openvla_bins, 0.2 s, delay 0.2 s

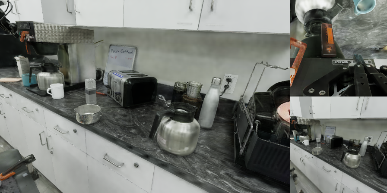R -763 -361 840, -2 45 89, -96 -26 11, 0. Camera 379, 9 -93 -35

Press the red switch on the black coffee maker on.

130 127 132 129 128 127 0
